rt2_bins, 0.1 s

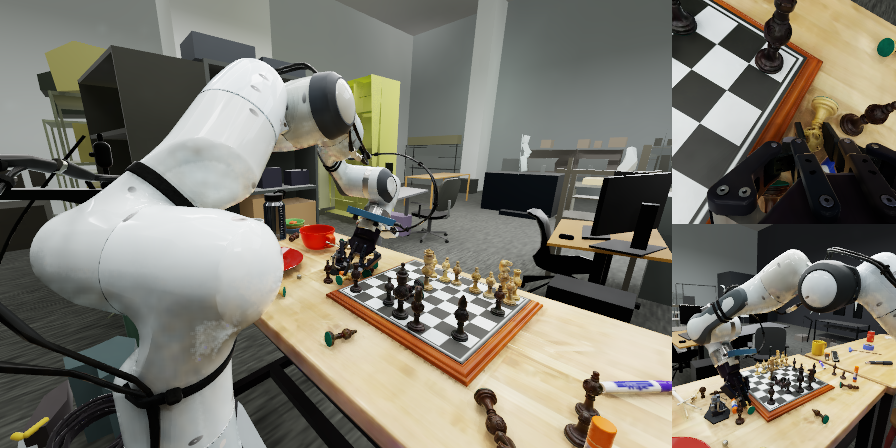R 483 221 26, -66 -14 -74, -41 89 20, 24. Camera -39 -310 370, 64 73 -25, 75 -66 0

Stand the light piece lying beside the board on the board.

0 134 120 141 120 125 123 254
